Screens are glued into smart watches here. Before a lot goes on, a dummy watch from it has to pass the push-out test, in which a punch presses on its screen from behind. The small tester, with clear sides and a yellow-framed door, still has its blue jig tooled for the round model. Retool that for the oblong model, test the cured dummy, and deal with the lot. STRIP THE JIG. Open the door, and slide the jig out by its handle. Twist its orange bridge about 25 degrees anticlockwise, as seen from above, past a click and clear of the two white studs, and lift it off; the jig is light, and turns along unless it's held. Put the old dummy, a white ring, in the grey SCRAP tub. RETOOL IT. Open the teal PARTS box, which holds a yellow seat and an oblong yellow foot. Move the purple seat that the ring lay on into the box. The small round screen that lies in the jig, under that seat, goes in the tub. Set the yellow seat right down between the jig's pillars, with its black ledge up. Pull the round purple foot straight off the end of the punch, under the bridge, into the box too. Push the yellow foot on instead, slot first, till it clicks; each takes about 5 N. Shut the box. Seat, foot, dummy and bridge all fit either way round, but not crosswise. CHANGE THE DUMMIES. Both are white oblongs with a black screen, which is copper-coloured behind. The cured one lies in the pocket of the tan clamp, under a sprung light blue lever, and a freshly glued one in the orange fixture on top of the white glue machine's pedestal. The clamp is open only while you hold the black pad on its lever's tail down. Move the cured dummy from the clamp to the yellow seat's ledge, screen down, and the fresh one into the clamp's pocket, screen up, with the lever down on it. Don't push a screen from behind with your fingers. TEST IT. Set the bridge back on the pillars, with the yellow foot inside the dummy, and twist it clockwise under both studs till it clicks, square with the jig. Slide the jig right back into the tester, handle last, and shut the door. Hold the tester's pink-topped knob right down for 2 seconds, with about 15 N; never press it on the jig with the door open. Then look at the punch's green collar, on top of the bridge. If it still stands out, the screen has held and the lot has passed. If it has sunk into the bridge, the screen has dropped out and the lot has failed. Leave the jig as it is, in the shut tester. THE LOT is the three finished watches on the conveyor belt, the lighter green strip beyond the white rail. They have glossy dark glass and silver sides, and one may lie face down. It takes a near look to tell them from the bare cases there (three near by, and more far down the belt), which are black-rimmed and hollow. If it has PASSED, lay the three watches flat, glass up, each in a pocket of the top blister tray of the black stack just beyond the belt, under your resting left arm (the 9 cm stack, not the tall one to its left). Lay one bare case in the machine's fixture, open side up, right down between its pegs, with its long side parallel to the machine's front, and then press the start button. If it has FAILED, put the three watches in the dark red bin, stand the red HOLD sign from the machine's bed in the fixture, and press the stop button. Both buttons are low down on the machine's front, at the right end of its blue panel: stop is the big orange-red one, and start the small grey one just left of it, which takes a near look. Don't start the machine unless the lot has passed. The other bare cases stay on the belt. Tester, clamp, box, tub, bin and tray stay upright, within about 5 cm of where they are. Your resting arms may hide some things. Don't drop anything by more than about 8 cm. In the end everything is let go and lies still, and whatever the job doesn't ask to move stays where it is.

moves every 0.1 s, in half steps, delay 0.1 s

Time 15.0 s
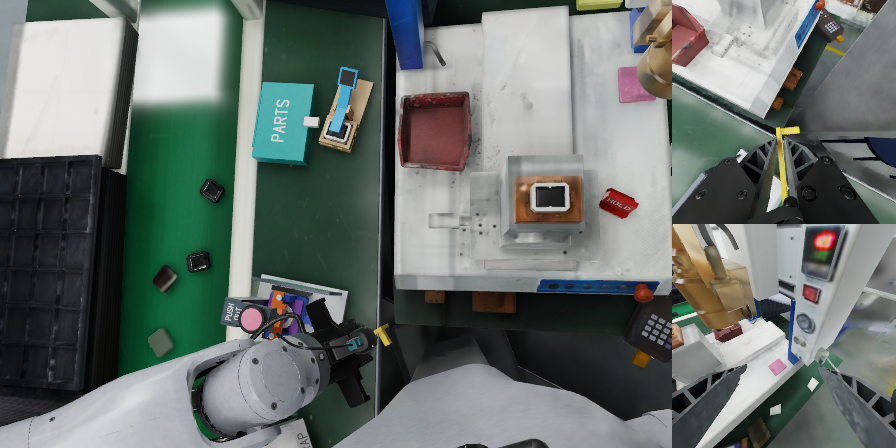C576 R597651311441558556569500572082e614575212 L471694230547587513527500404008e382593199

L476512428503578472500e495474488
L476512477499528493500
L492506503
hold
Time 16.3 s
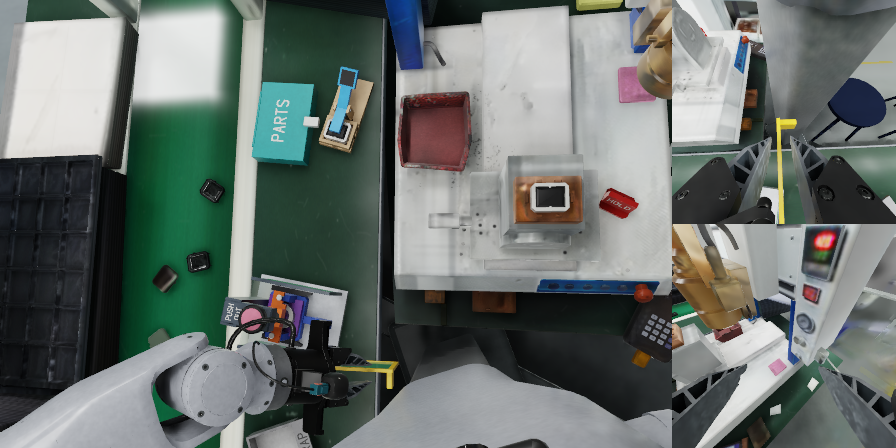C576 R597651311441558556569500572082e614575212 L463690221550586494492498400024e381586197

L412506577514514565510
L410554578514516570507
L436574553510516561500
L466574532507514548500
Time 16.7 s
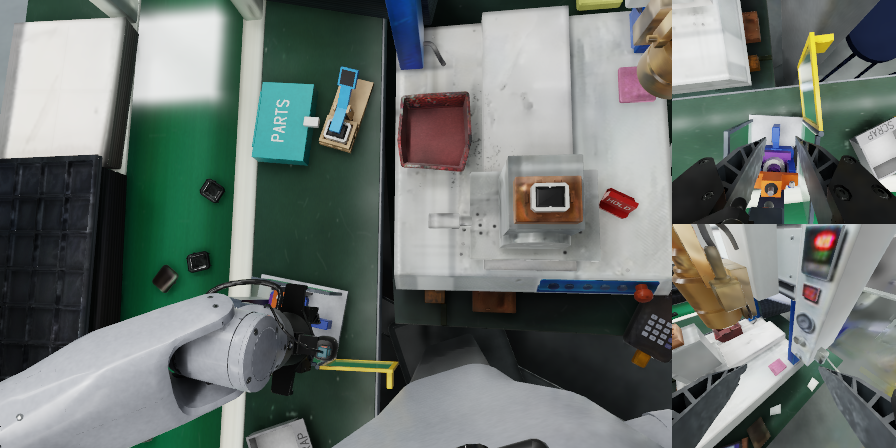C576 R597651311441558556569500572082e614575212 L444697236502600501484501401034e383588211

L491544509501510525500e530546560
L506512501498506504500e508518511
hold
hold
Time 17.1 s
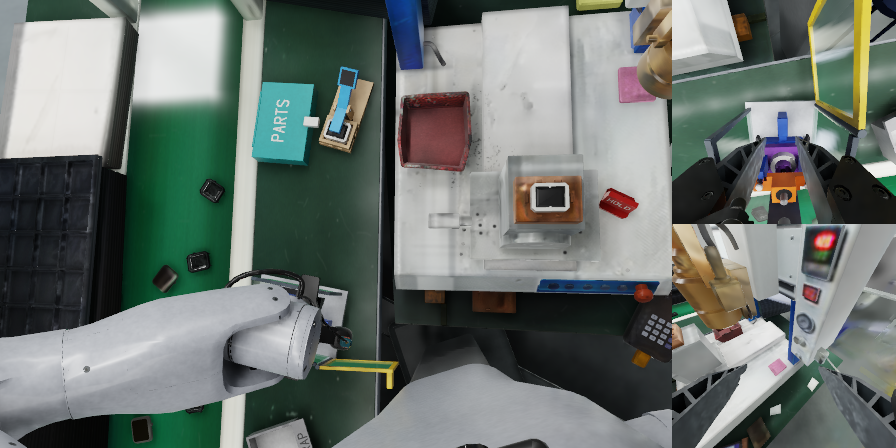C576 R597651311441558556569500572082e614575212 L443703237492600501479500402034e387593223

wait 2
Le504484522
Le514468547
L498500504e521462560
L496500503e526460560
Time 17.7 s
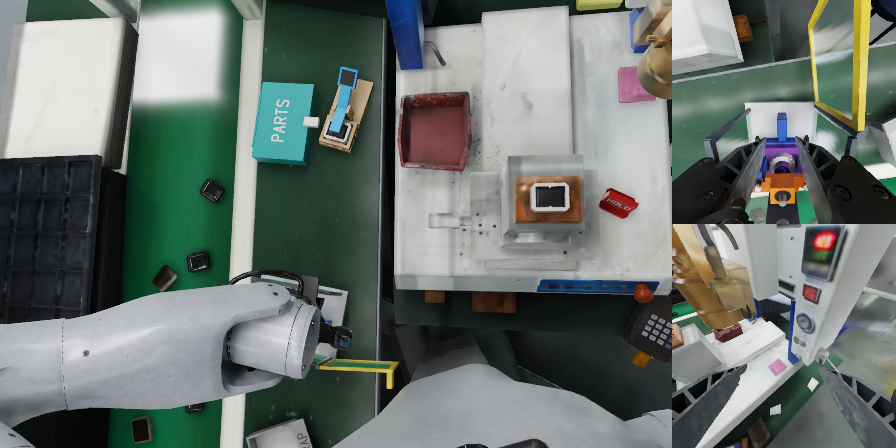C576 R597651311441558556569500572082e614575212 L444703237493600501480499402034e389590228

L492500503e532456565
L487500504e539452569
L486498506e545450572
L484498505e552448571
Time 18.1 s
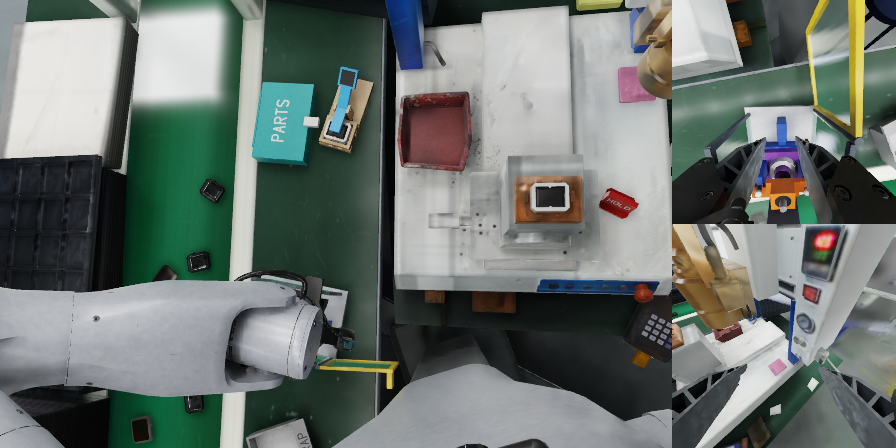C576 R597651311441558556569500572082e614575212 L445703236494600500479499402034e393585237

L484498505e557450569
L484498505502496505500e563452567
L486498506503496504500e568454565
L486498506e572456561
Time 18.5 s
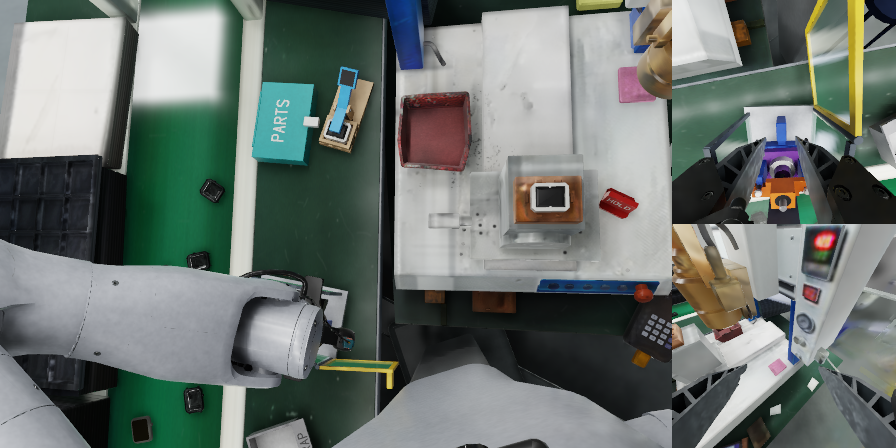C576 R597651311441558556569500572082e614575212 L445703237494600500479499402034e402578248

L484498505502496505500e574460557
L488498505503496504500
L489498508
L492500503
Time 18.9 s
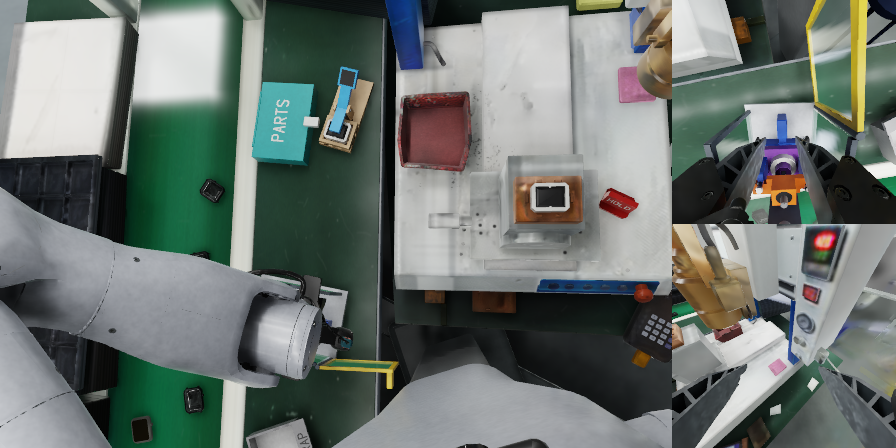C576 R597651311441558556569500572082e614575212 L443703237492600501479499402034e409574254

L496500503
hold
hold
hold
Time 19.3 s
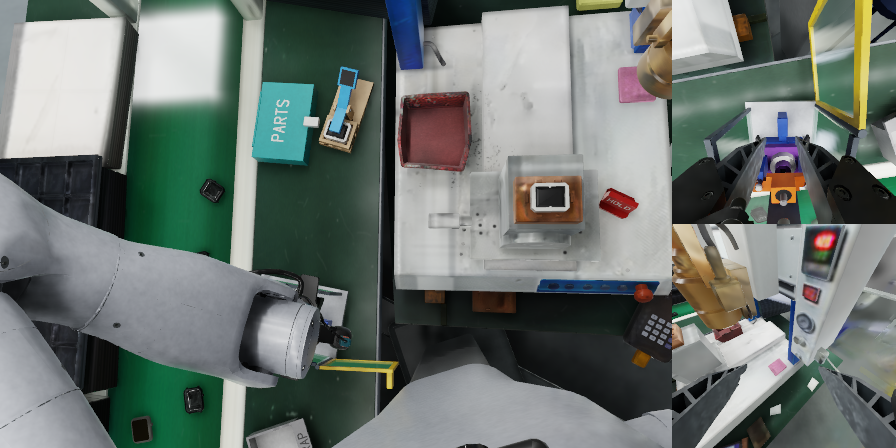C576 R597651311441558556569500572082e614575212 L443703237492600501480500402034e411572255

hold
hold
hold
hold
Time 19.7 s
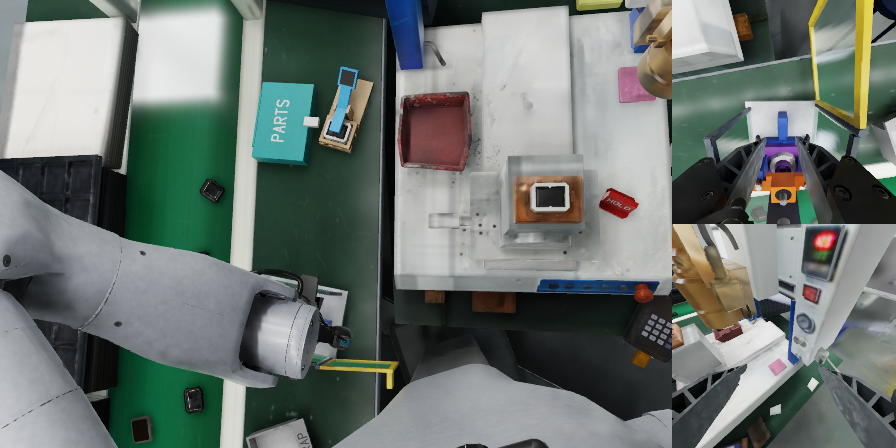C576 R597651311441558556569500572082e614575212 L443703237492600501480500402034e412574255

L499530497
L498560495501502503500
L497548492
L501520494
L500506500500500500466
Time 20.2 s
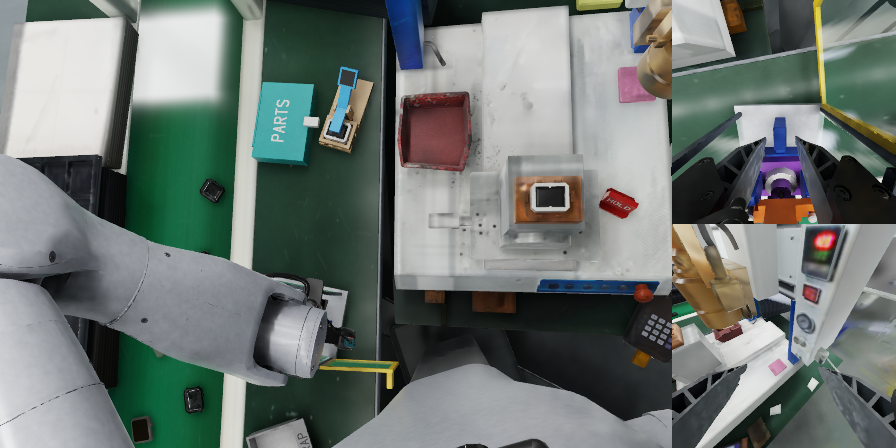C576 R597651311441558556569500572082e614575212 L442711236491600502480500402034e413580256

L499502502500500500466
L499502502500500500482
L502502501500500500487
L502500501500500500487
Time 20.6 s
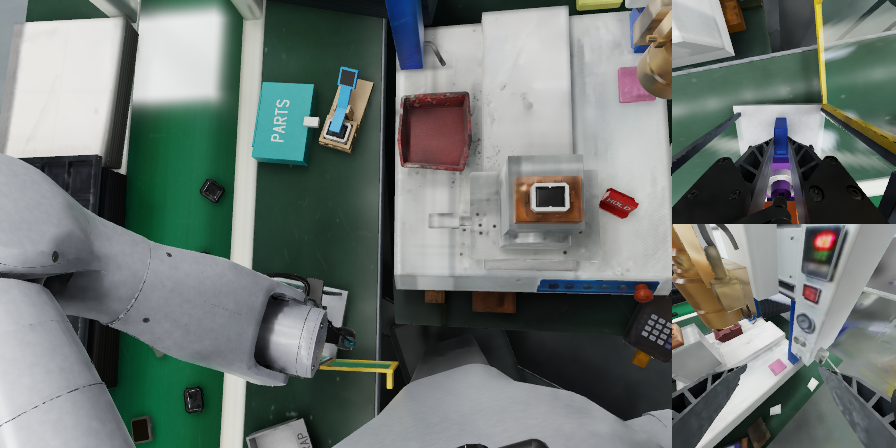C576 R597651311441558556569500572082e614575211 L442711236491600502480500402014e413581256

L500500500500500500487
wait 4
R484498470500488500489 L510496498
R469498442500476500489 L521492495
R453498411500466500475 L550490489
R442496393500460500480 L573492483
R425498395500460500476 L588488481499496497490
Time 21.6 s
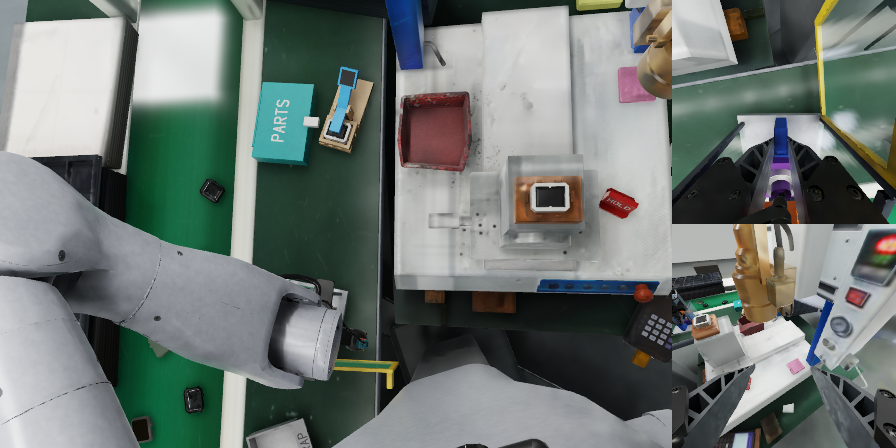C576 R589651297430557543553500585059e613574208 L448710236490599502480500402014e415583257

R412500407500462500485 L587484483499492497490e544524520
R392504435500466500489 L587480496499470497490e533526514
R380508458500472500495 L587480510501452498490
R368508474499476502500 L573486537501426498490
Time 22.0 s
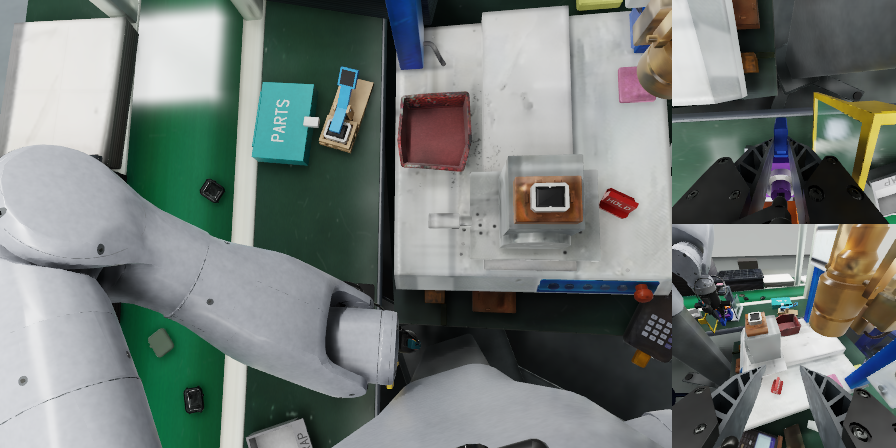C576 R570652281422558524529499596037e612571203 L465707234489599500497500400014e420589259

R366510482499480502500 L563490554499408497490e495520493
R363510487500484500500 L541494574502402496490e500498500
R363510492498488499500 L525492589504408500490
R362508498498494499500 L504494591504404502490
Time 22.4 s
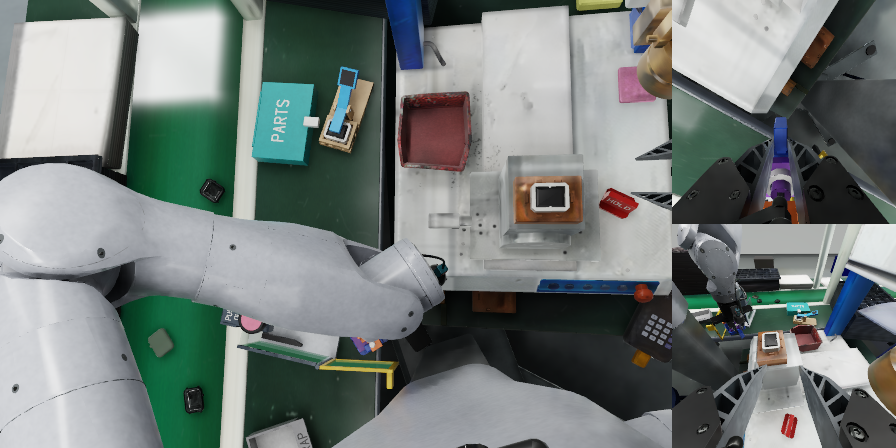C576 R543655279421559515519499598036e613572209 L476705245493599493560499420014e418595257

R363508501499498497500 L495498591502404501490
R362510503498502495500 L476500589500404500490
R361510504498504495500 L465500588502404501490
R361520495497504492500 L444502577502402501490
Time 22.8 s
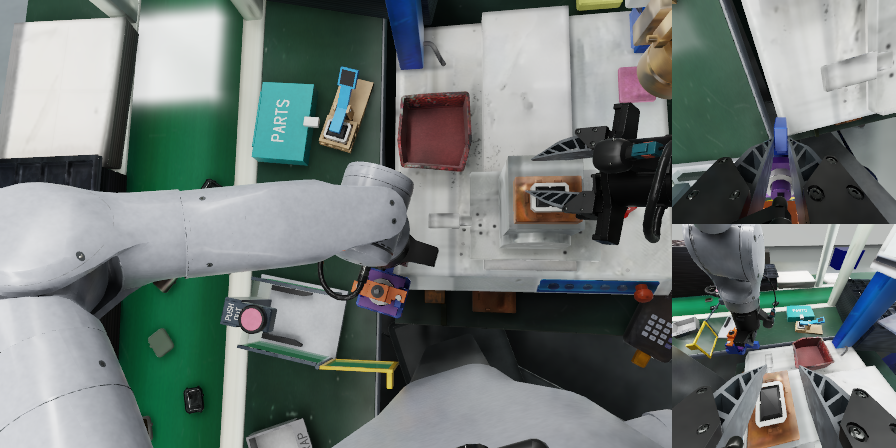C576 R514658282425563519525500597036e614577232 L473704265499599490599500489014e411596252

R364530490496506487500 L430506568502404501490
R368548478494506481500 L416510561500402500490
R373560468493504479500 L414510555500402500490
R394560462490502479500 L411510554500402500490
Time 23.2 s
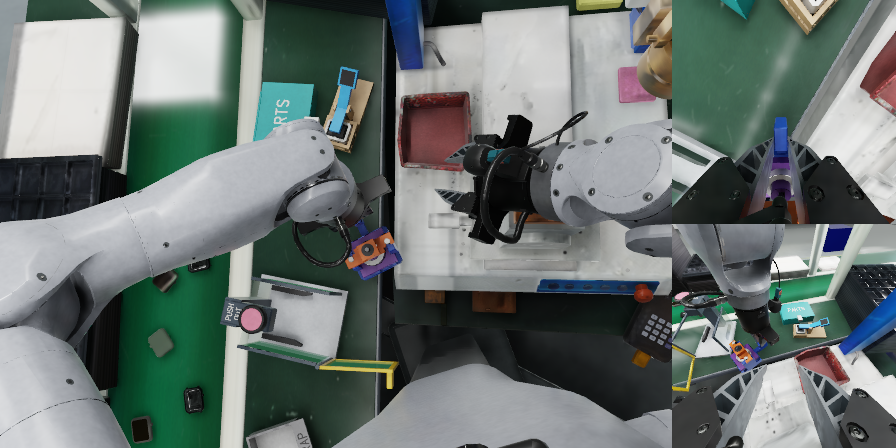C576 R490668283438574525537499593036e601583266 L458706278505600492581500558014e403599244

R411548467492500485500 L412510555500404500490
R452526480497498492500 L436522539500432500490e485544454
R479508487 L462534523500462500490e498554463
L490534502499482497490
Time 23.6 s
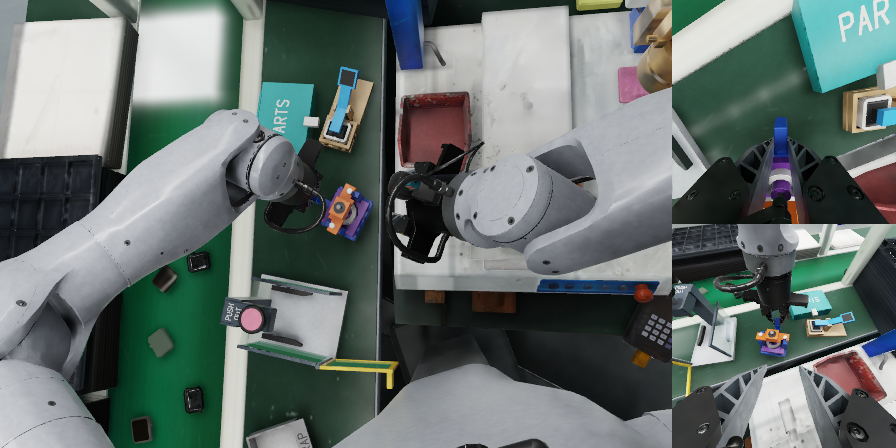C576 R479674279443579523537500593036e584589284 L445711287508600496543500590014e399604236

L498526499
L504512500
L504502500e504514493
Le502512492
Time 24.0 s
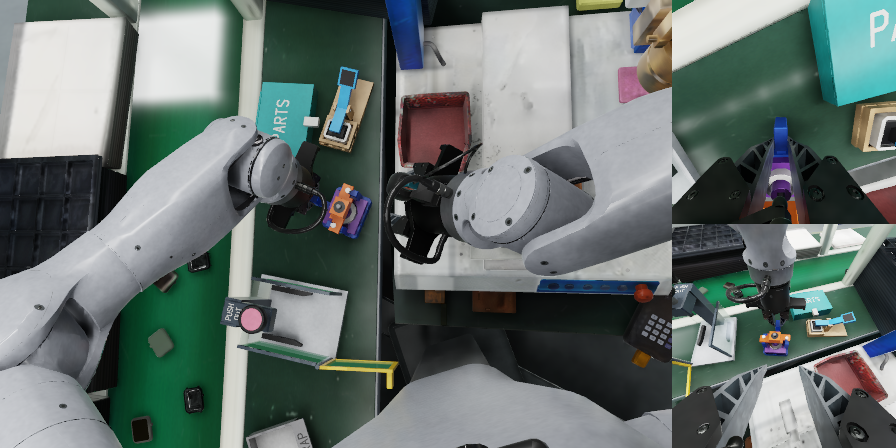C576 R479674279443579523537500593036e584590285 L444714287508600497541500591014e399608234

hold
hold
hold
Re487480513
Re469458527
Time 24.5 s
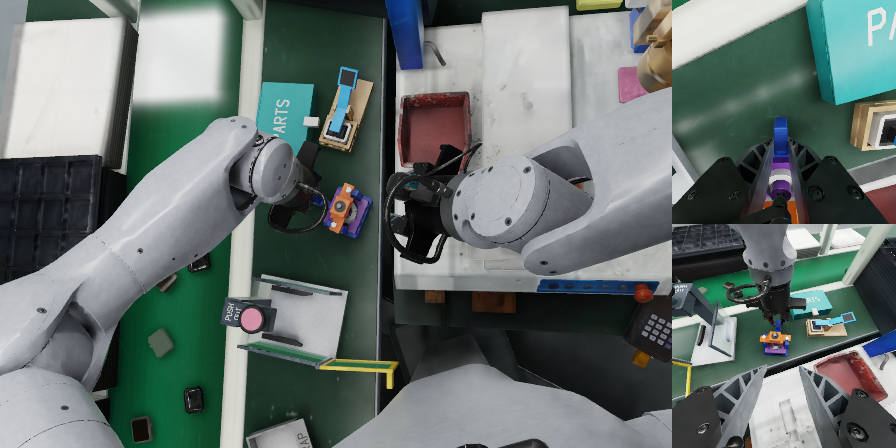C576 R479674278443579523538501593036e582588286 L444714287508600497541499591014e399609234

R501498503e458446530
R501498503e453444530
R503500504e447440529
R504500504e439434528
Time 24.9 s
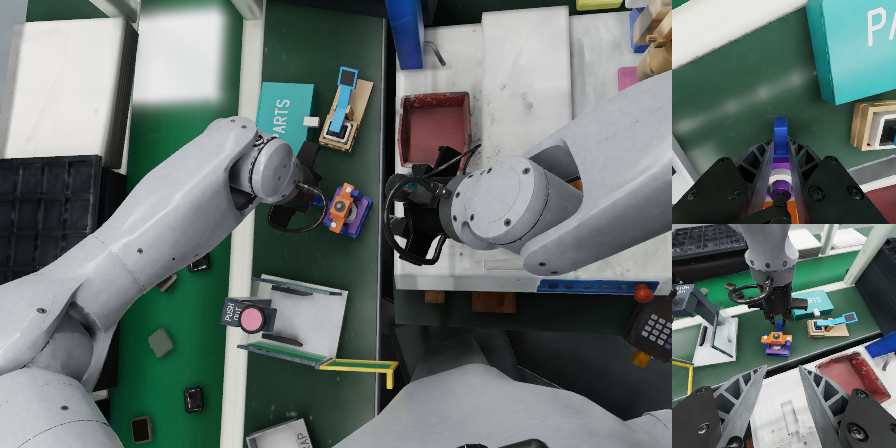C576 R478674278442579522537501593036e575580290 L444714287509600497541499591014e399609234

R508500506e434432525
R510500507e428430522
R509502509e424432518
R508502511e421434514
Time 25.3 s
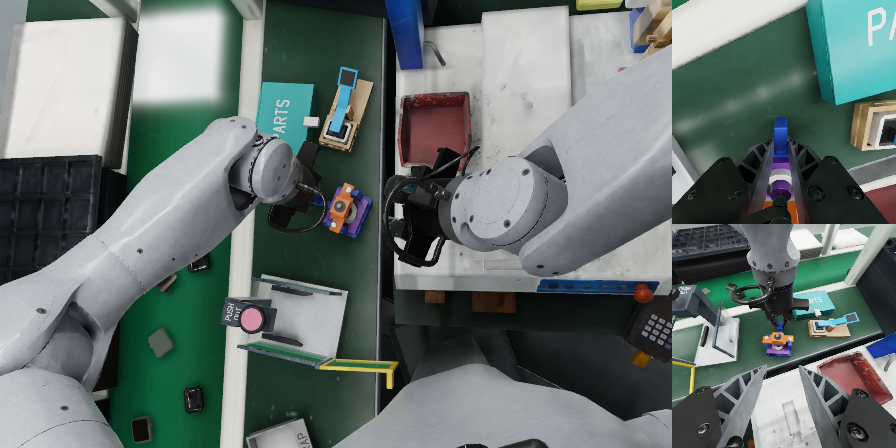C576 R478674277442579522536501593036e565571294 L444714287509600497540499591014e399609234

R508500511e417436510
R508500511e415438504
R506500510e413442499
R506500510e411446495
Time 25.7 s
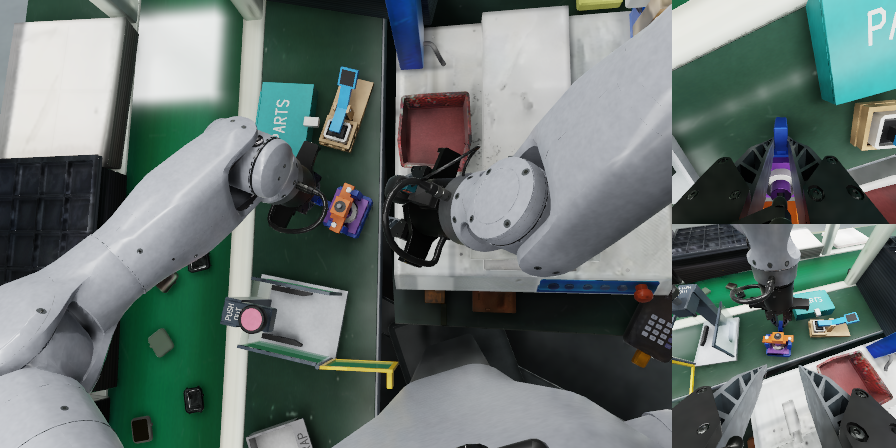C576 R478674277443579522536501593036e554563295 L444714287509600497541499591014e399609234

R506500510e409448490
R506500510
R504498509
R503498508
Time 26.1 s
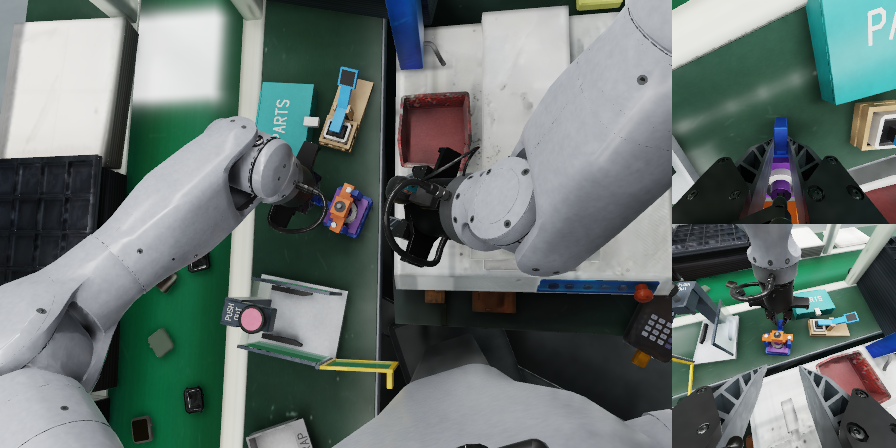C576 R479674278443579522536500593036e545558295 L444714287509600497541499591014e399609234

R502498505
hold
hold
hold
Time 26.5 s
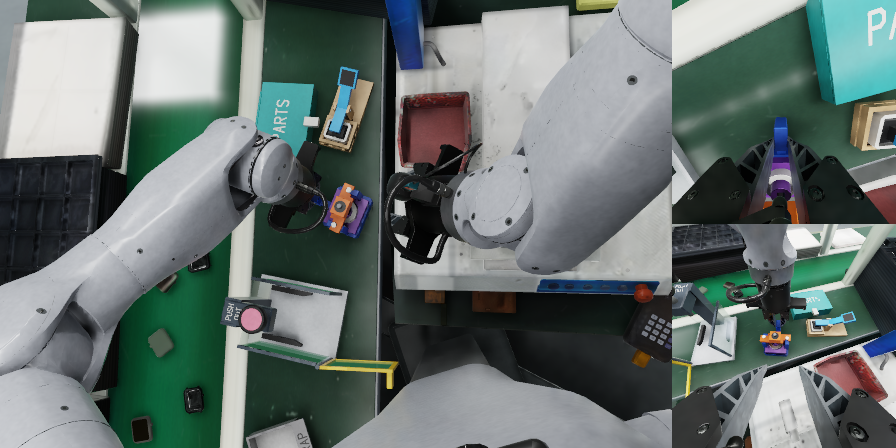C576 R479674279443579523537499593036e543556294 L444714287509600497541499591014e399609234

hold
hold
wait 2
R474524503498502499500
R448546505499504497500
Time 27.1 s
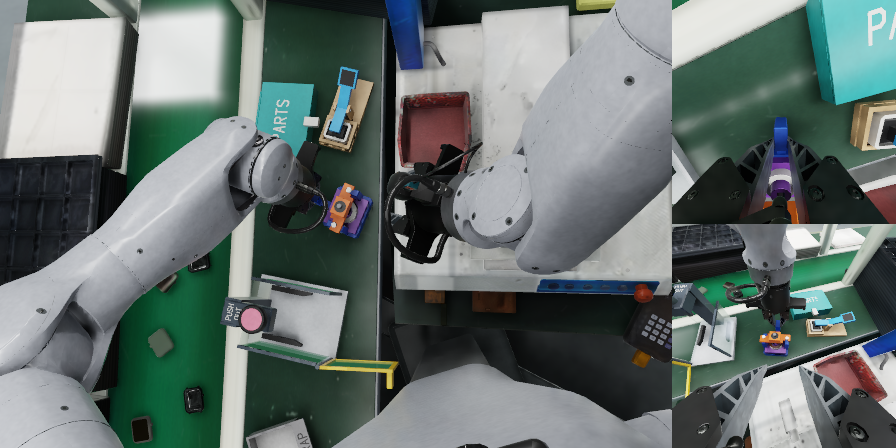C576 R477676279444579523538500592036e539559295 L444714287509600497541499591014e399609234

R419570506499504497500
R401586506498504495500
R415588504
R437582500498500499500
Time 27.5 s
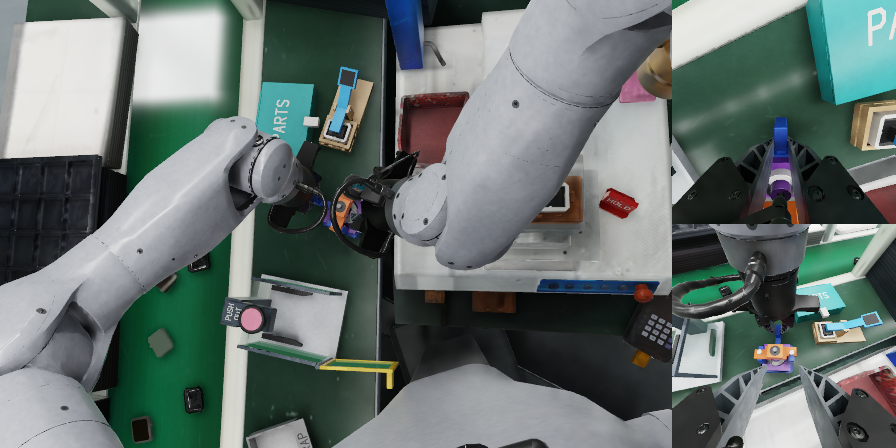C576 R460691282447581525541499591036e529573295 L444714287509600497541499591014e399609234

R469566500
R481548502
R490528502
R496516500
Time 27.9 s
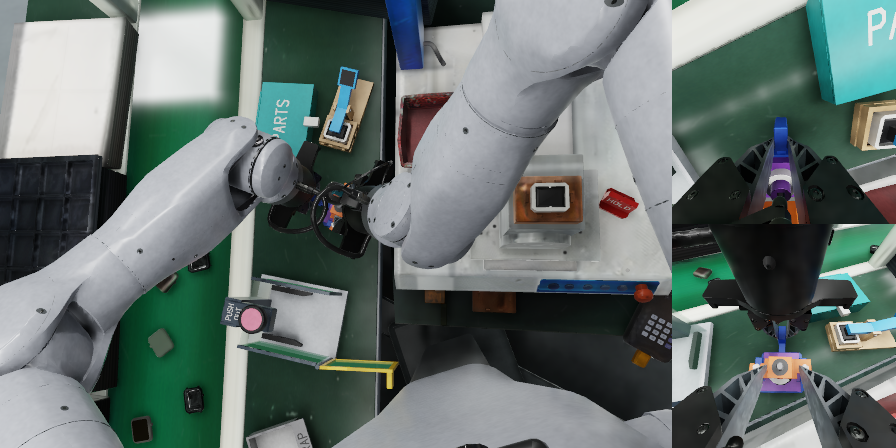C576 R456700282447581524541499591036e523582294 L444714287509600497541499591014e399609234

R498508499500500500463
R500504500500500500463
R501502503500500500473
R501502503500500500473
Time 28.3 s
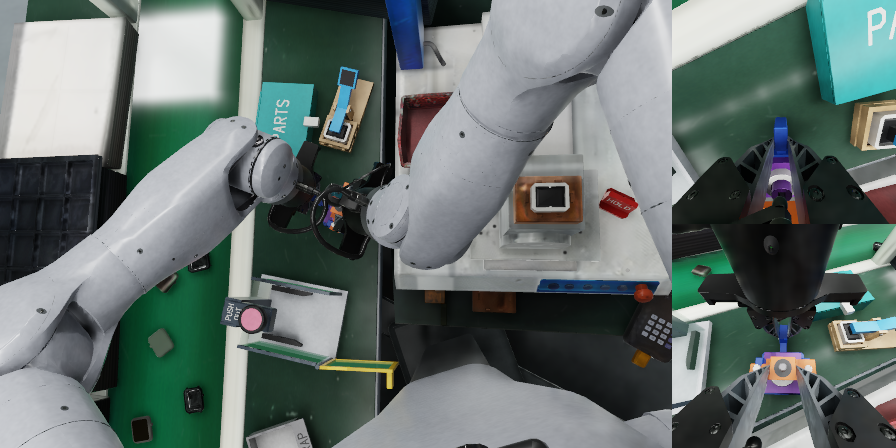C576 R456702282447581524541500591028e523583294 L444714287509600497541499591014e399609234

R501502503500500500473
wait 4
R500500500500488500490
R500500500500476500490
R501500503500466500490
R501500503500460500490
R500500504503462499490
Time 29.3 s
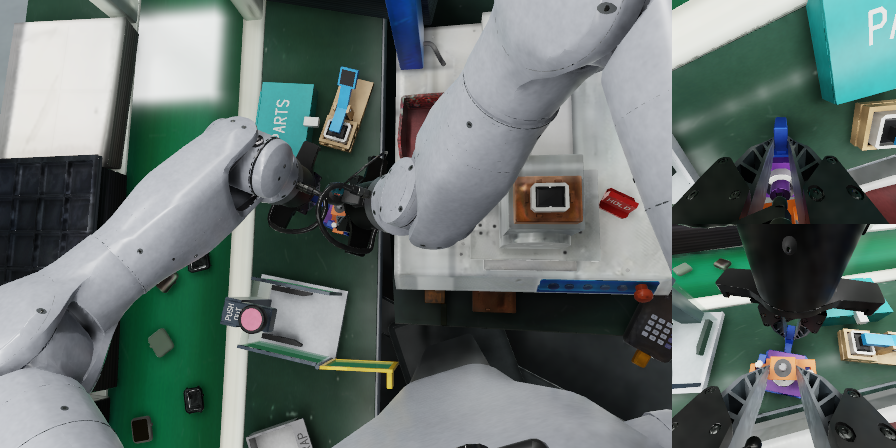C576 R455702281443581510518501598028e523580294 L444714287509600497541499591014e399609233

R502500505503464499490
R500500504503474499490
R500500509503484499490
R498492504500492500490
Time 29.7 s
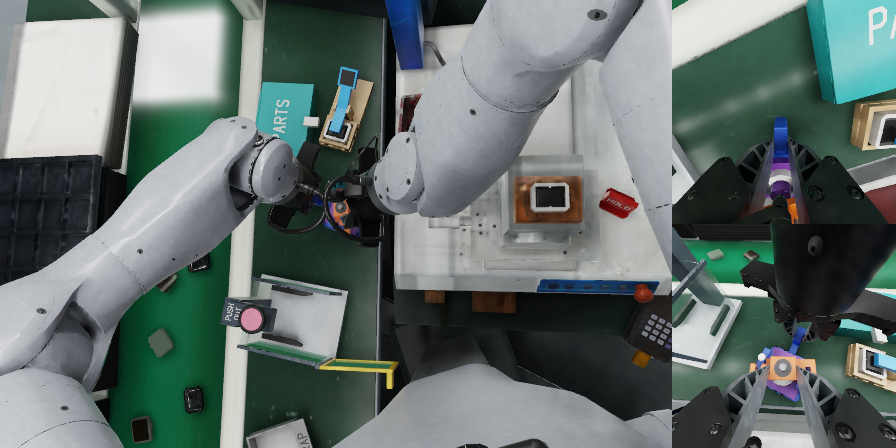C576 R456702281442582499499500600028e522577294 L444714287509600497541499591014e399609233

R499484506502502501490
R500458504
R499434502
R505426480502508501490
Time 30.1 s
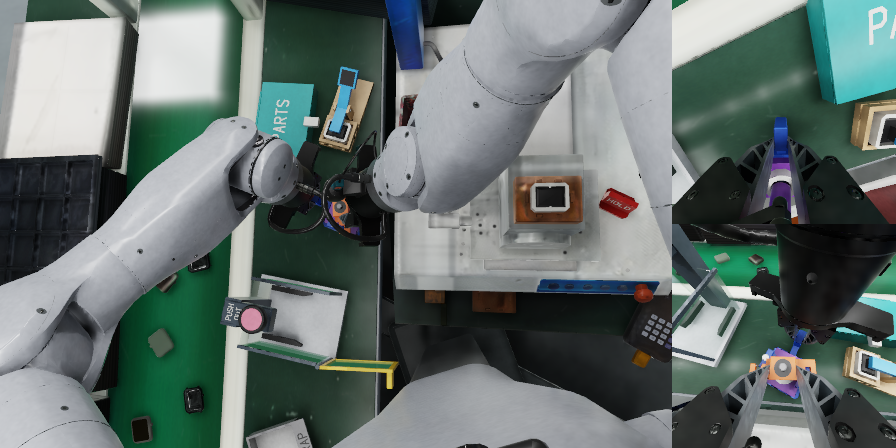C576 R456694281442582499498500600028e523572294 L444714287509600497541499591014e399609233

R516430454502516501490
R530490419498518499490
R534546405497520501490
R533588407495518497490
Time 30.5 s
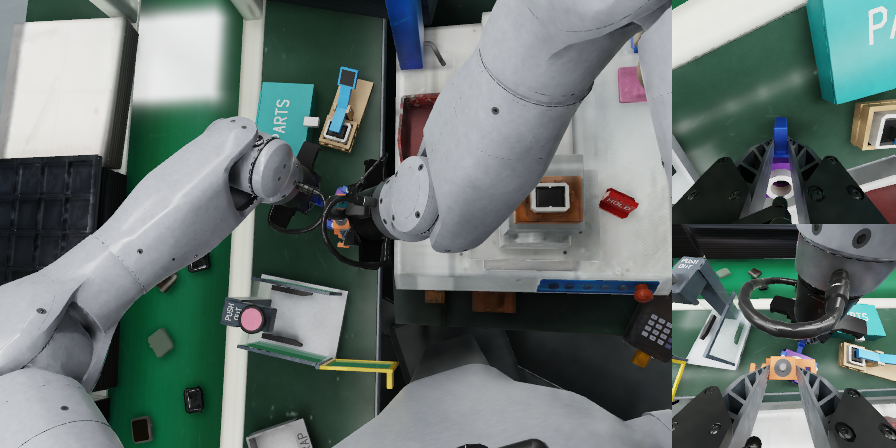C576 R460689272442581508511498599028e524569294 L444714287509600497541499591014e399609233

R527602424495518497490
R513578457498510499490
R505554476
R498532499
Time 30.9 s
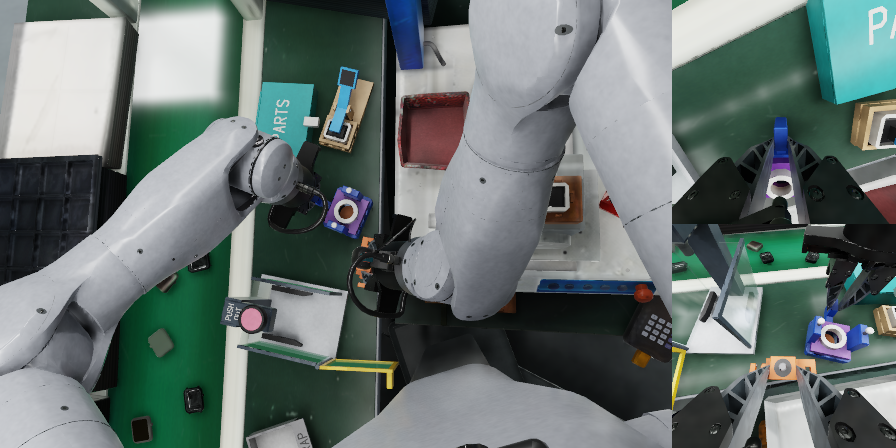C576 R464706260444582512521500598028e518588292 L444714287509600497541499591014e399609233

R498524499
R499512497
R499504497
hold
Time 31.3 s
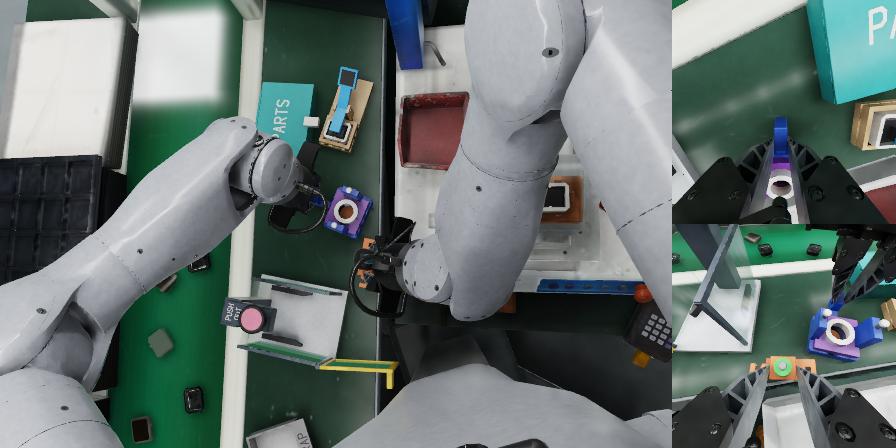C576 R464709260444582512521499598028e518591291 L444714287509600497541499591014e399609233

hold
R500500500500500500517 L499500502500500500515
R499500502500500500517 L499500502500500500515
R504486500500500500513 L499480502500498500511
R512472499 L498456508e490506479
